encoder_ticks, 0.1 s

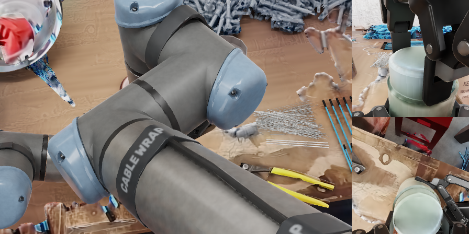R joints -37 -124 -82 -64 90 190, 520 169 100, 0 1 -100, -68 73 0, 65. L joints -61 -120 -130 -52 21 123, 517 154 45, 28 -91 -31, -95 -30 1, 70. Camera 139 31 743, 56 17 -81, 22 -97 -6
1627,642,1114,1322,3073,4207,65,1357,681,570,1454,2292,3452,70

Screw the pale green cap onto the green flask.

1624,642,1112,1325,3072,4404,25,1357,681,570,1454,2292,3452,29
